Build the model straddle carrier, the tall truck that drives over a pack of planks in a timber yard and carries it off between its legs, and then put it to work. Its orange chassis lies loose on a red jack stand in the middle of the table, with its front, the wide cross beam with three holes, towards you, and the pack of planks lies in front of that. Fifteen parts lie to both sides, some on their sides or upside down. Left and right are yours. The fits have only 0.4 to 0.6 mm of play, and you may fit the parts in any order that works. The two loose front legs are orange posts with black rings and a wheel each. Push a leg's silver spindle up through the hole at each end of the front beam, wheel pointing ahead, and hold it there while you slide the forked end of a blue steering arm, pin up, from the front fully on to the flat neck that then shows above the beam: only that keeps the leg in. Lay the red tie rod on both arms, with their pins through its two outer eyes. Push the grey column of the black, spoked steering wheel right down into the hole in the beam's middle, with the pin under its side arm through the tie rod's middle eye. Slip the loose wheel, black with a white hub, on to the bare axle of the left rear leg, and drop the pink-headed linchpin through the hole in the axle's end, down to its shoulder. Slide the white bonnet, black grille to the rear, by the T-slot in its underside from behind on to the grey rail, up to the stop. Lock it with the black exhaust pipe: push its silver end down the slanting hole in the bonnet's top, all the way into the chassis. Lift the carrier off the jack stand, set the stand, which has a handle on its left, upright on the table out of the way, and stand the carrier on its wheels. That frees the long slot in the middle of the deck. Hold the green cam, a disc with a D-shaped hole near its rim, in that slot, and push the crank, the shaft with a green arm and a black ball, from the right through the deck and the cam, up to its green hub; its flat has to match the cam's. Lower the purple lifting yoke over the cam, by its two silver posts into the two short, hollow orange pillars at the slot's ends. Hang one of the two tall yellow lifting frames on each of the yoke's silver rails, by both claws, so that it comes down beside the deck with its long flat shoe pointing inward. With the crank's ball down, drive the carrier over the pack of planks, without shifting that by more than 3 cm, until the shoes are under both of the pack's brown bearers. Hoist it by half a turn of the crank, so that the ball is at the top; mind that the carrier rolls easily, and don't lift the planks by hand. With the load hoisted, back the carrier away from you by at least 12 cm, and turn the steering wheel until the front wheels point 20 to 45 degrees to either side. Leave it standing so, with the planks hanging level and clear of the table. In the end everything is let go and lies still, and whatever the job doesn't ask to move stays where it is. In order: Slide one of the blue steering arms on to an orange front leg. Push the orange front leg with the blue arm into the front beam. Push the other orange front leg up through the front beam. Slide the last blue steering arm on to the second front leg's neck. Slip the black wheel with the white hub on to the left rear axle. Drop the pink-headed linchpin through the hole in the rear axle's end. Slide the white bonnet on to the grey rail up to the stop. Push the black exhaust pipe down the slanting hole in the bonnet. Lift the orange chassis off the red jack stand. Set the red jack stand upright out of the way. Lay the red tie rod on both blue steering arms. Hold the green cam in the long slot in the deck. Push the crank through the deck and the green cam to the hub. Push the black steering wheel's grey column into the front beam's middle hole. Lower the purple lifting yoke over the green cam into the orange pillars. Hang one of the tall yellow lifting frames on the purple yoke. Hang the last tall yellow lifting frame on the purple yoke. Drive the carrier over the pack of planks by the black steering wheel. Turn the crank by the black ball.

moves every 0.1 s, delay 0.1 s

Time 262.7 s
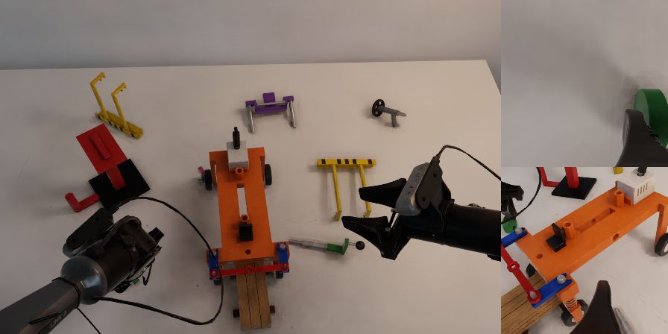C557 R538655330422546543555517582056 L444693321475595520565501576030

R506508503479512506500 L504470492488500484506
R506508504479512506500 L501478493491499487500
R507508504480512506500 L502486495495500492500
R507508505480513505500 L503492497499500497500
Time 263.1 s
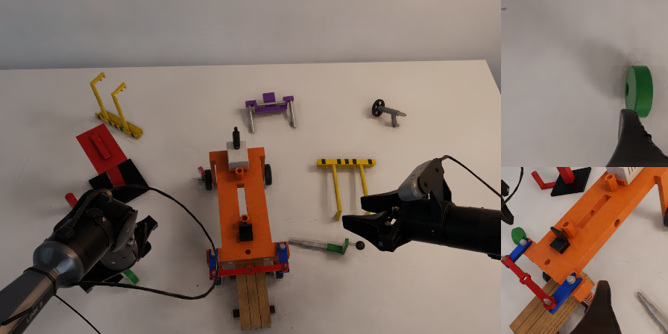C557 R538658330423550540561540568056 L445686320487599510564501577035

R507508505480513505500 L503493498
R507508505480513505495 L503493499
R507508505480513505495 L502493499
R507508504481513504500 L502494499
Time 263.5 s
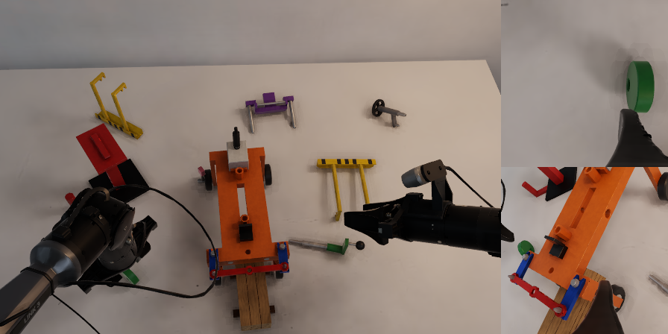C557 R540661330424553538565559547053 L446685319488599509564500576035

R507508505481514504500 L502496500
R507508505481514504500 L501499500
R507509505481514504500
R507509504481514504500
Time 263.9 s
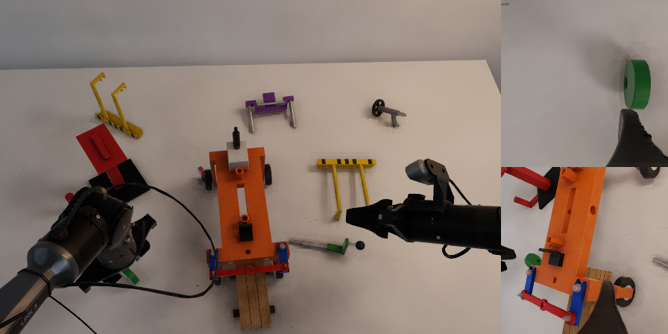C557 R541663330426557536566572522052 L446684319489599510564500577035

R507509504481514504500
R507508505481514504494
R508508505481514503494
R508508505481515503495
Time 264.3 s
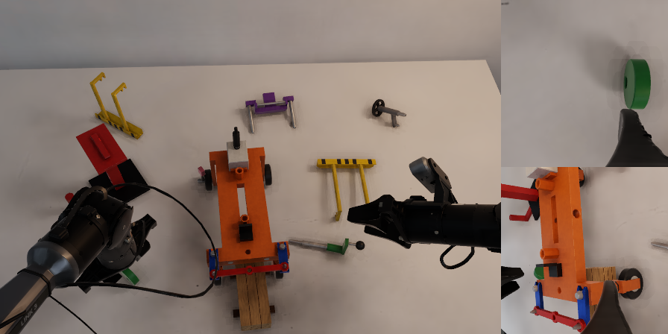C557 R542666330427560533562578495048 L446684319489599510564500577035

R508509504481515503500
R507509504481515503500
R507509504482515503500
R507509504482515502500
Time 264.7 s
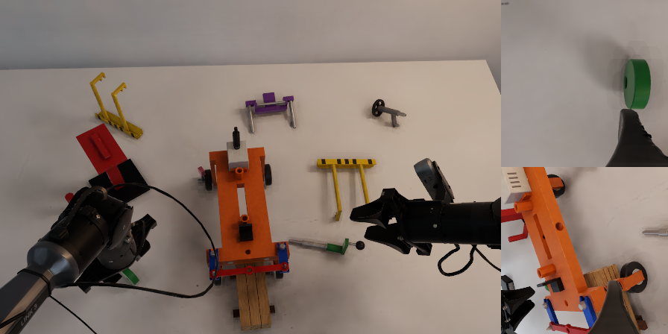C557 R543669330429564530555577468045 L446684319489599510564500577035

R508509504482515502500
R508510505482515502500
R507510505482515502495
R507510504482516502494
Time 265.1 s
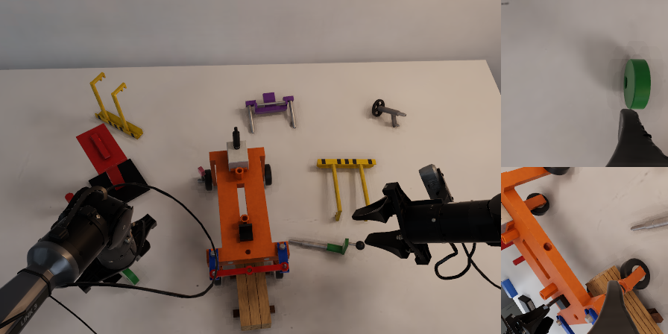C557 R545673330431567527545569443043 L446684319489599510564500577035

R507509504482516502500
R507510504482516501500
R507510504482515501500
R506510504482515501500
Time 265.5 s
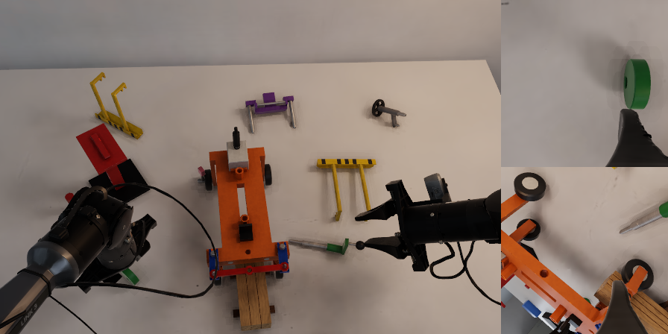C557 R546676330432570524531556423039 L446684319489599510564500577035

R506511503482516501500
R505511503482516501500
R505511503482515501500
R505511503482515501500
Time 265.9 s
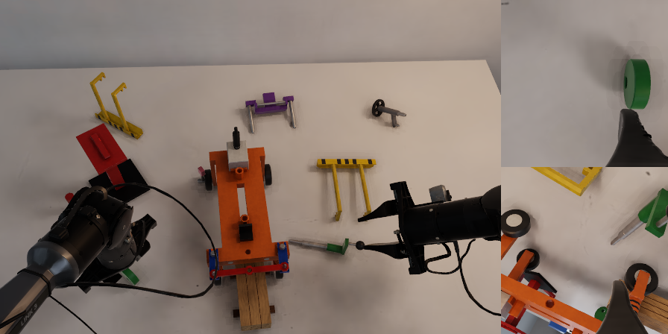C557 R547679331434572520514538409039 L446684319489599510564500577035

R504511503482515501500
R503511502483515501500
R503510501484513501500
R502508501488510500500
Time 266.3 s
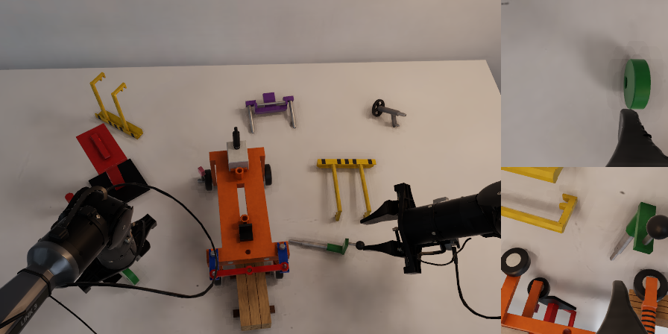C557 R548683331435574516497519402039 L446684319489599510564500577035

R502507501489510500500
R502507501488510500500
R502508502488510500500
R502506502492506499500
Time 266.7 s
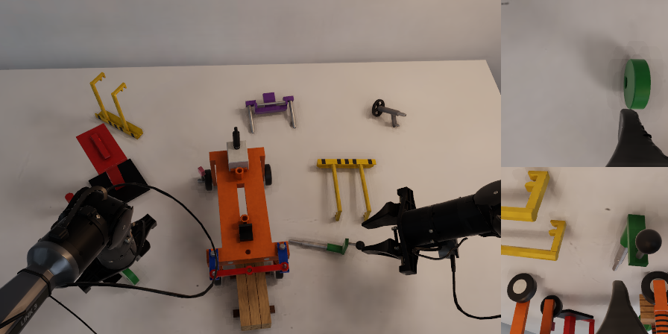C557 R549686331436575514484505401039 L446684319489599510564500577035

R501503501496502499500
hold
hold
hold
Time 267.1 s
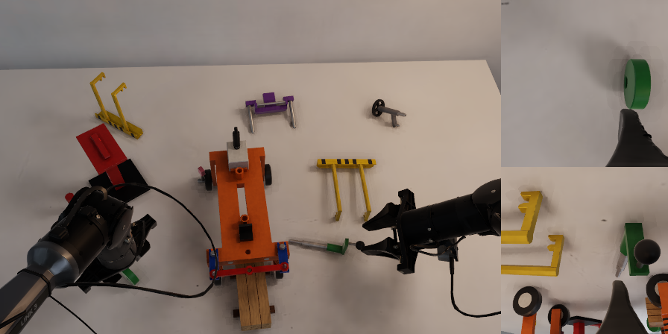C557 R549687331436576512480499402039 L446684319489599510564500577035

hold
hold
hold
hold
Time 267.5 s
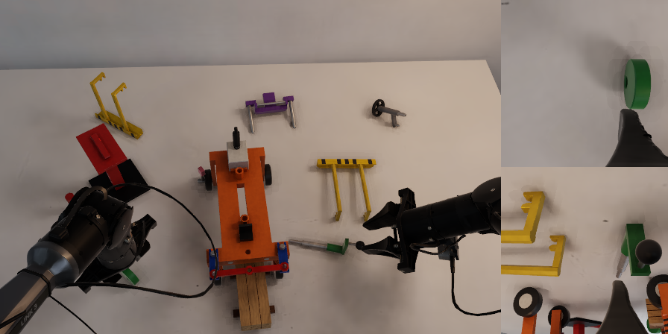C557 R550687331437576512481499402039 L446684319489599510564500577035

hold
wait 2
R494506501 L499509501499501499500
R488513502 L498517501498501498500
R489512502 L499516502
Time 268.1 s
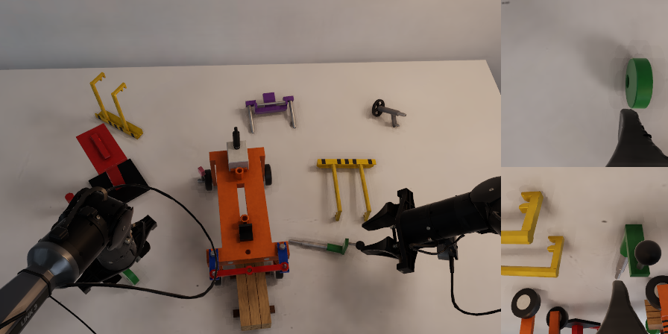C557 R549688331437577511482499402039 L446685319489599509565500576035

R490513503 L499519503
R491512503 L499519504499500498500
R492513503 L498519503
R494510502 L498514503
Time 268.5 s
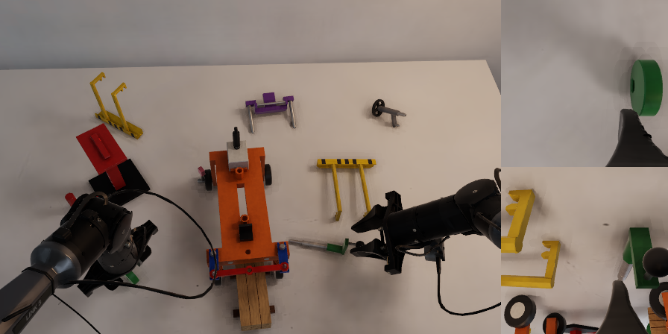C557 R545691332437577511482499402039 L446690319491599508566499576035

R496509501 L499512503
R496508501 L499512503
R496509501 L499513503
R496508501 L498512502
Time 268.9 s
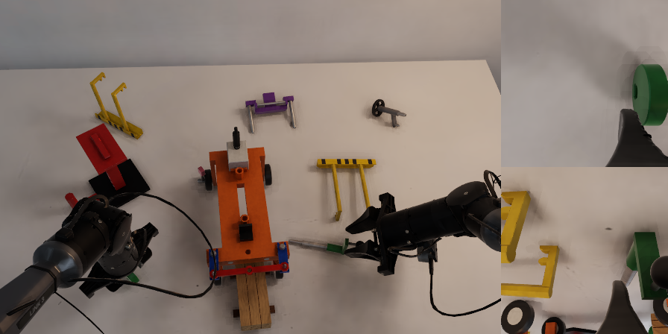C557 R543693332437577511482499402039 L446693319492599508566499575035

R496508501 L498512502
R496508501 L498511502
R498506500501502500489 L498509502499499500491
R499505500501502499489 L498507502499499500491
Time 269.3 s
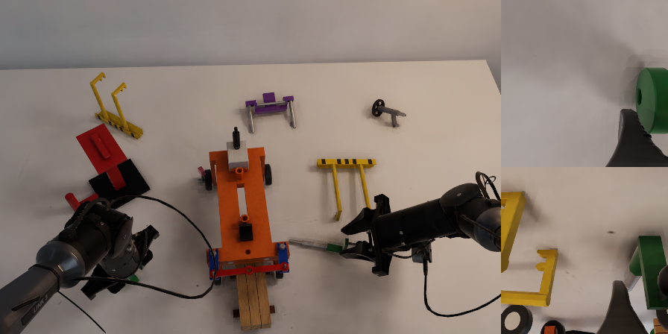C557 R541695333437577511482499402037 L445695319492599508566499575034

R500503500501502499494 L498505502499499500495
R501502500 L499504502
R501502500 L499504502
L499504502
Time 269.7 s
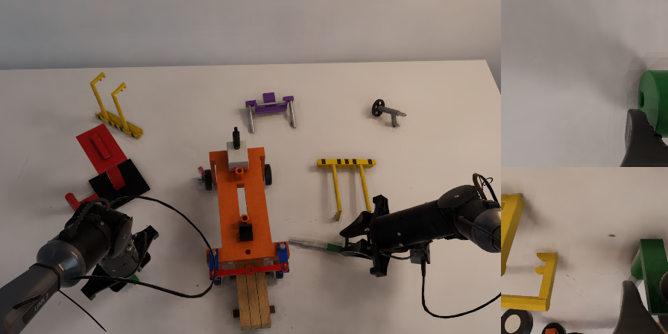C557 R541696333437577511481499402028 L445696319492599507565499576027

R501501500501501500494 L500503502500500500493
R501500500501500500494 L500501502500500500493
hold
hold
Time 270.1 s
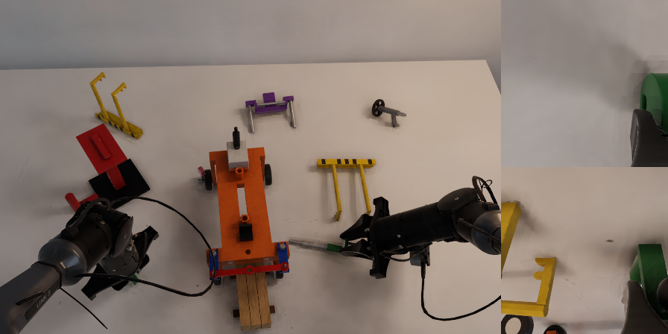C557 R541697332437577512481499402023 L445697319492599507565500576021

hold
hold
R500499500500500500477 L500500500500500500479
R500499500500500500477 L500500500500500500479
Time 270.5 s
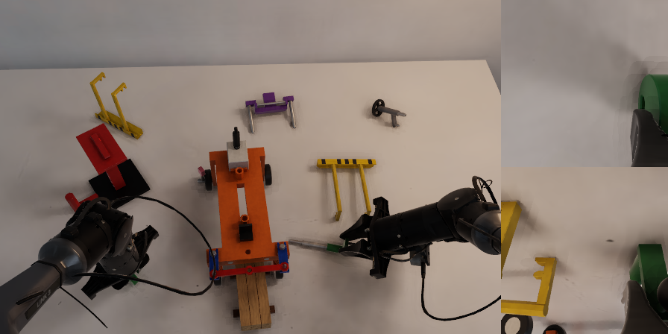C557 R541697332437577512481500402018 L445697320492599507565500576016

R500499500500500500488 L500500500500500500490
R500499500500500500488 L500500500500500500490
R500499500500500500488 L500500500500500500490
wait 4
R500491500 L500491500
R500482499 L500481500
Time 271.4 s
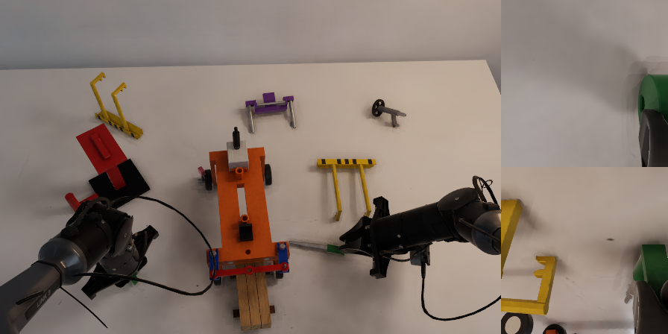C557 R541696332438577512481500402013 L445696320492599507565500576011

R500478500503497500490 L503471504502503501490
R500477502506494500490 L506463506504507502490
R499478506509491499490 L512459510507512504490
R499479508512488498490 L516458512508515505490
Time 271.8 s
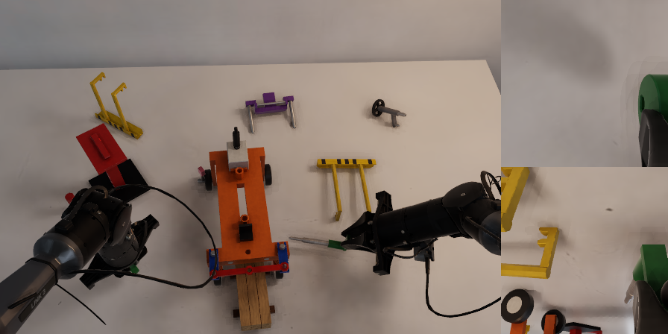C557 R541690332437577513483503402013 L447689323493599510568498574011

R499483507511490498490 L512467510507513505490
R497483514512489499490 L515470511507513506490
R495481521513489499490 L520471514508514507490
R496483520512490499490 L518475512507512507490
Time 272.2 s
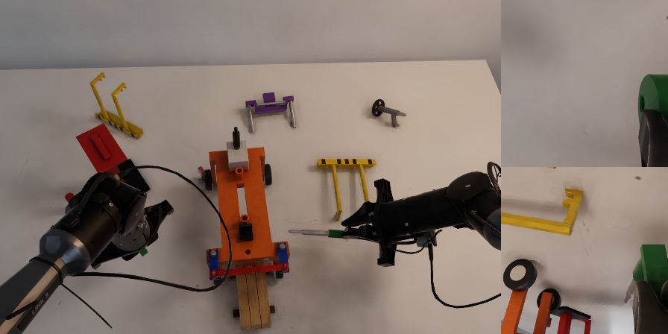C557 R540684336437576516493515401013 L452679328491598519578495563012

R493484519511491499490 L521477512508512506490
R489485519510492499490 L524479513508512506490
R487485519510492499490 L525480513508511505490
R484486516509493499490 L528479513508511504490
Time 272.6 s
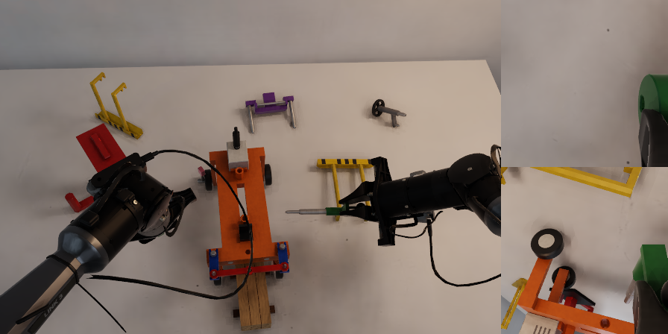C557 R539678343436573522500528404013 L461671333490595530586493551012

R483489514508493500490 L530479512509511504490
R483490513507494500490 L531479511509512504490
R488495510505496500490 L534483511509512504490
R493498507503498500490 L536486511508513504490
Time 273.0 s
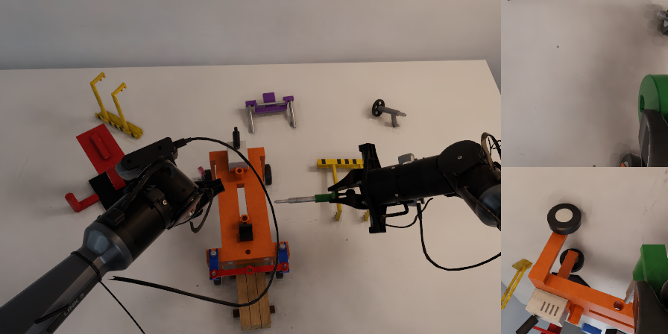C557 R534674346434572523507536407013 L471665337492591540592491539012

R497501505 L536489510507513505490
R498501505 L535496509506512505490
R498501505 L531501508505511506490
R498501505 L526504507505510505490
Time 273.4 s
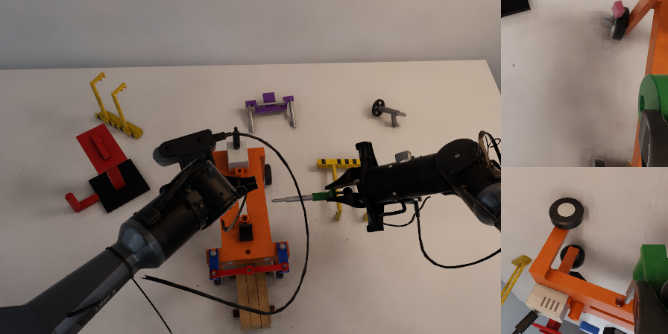C557 R533673347434572523508537407013 L483663341494588547596493526012

R498501504 L522503506504508504490
R498500502 L518502505504507503490
L515501504503506503490
L512501504503505503490
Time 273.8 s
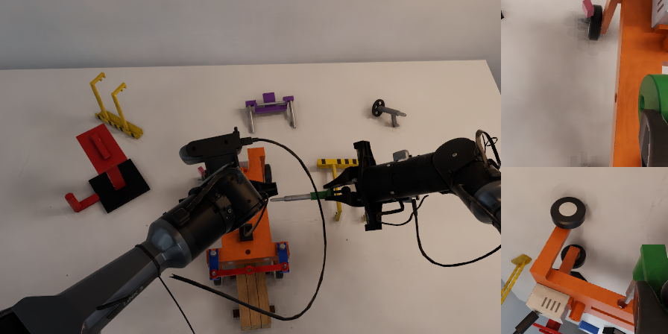C557 R532674347434571523508537408013 L490666342494587548598497518012

L511501503503504502490
L510501503503504502490
L510500503503504502490
L510500503503504502490
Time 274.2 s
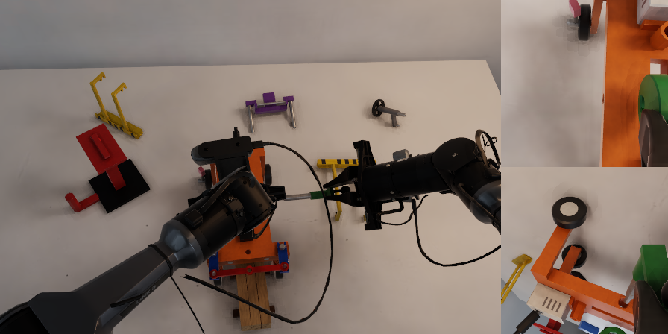C557 R532674347434571523508538408013 L492668343494587549599499514012

L509499503503504501490
L506497502502503501490
L504496502502502500490
L503495501
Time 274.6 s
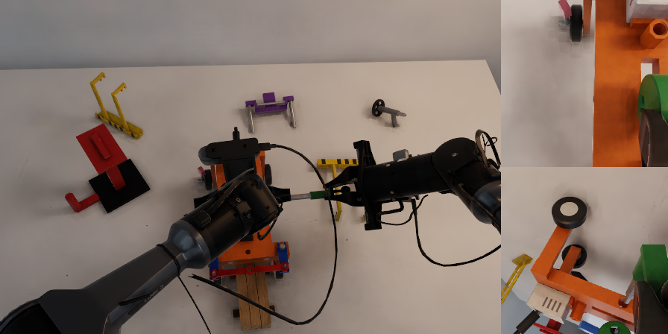C557 R532674347434571523508538408013 L494669343494587550599500512012

L502496501
L502496501
L502496501
L502496501
L501497501
